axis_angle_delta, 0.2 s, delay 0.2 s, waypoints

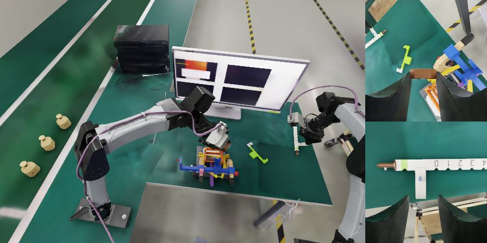R 466 -402 60, 3 24 -97, 99 -10 1, 39. L 242 -3 257, -24 -85 -46, -79 45 -42, 33. Camera -141 80 869, 60 11 -79, 18 -98 0

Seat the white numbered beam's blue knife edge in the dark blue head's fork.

right position: -0.5 -0.3 -2.7; rotation: -0.44 0.90 0.03 1.5; gripper: 3.9
left position: 0.0 0.0 0.0; rotation: 0.28 0.21 0.94 0.5; gripper: 0.0
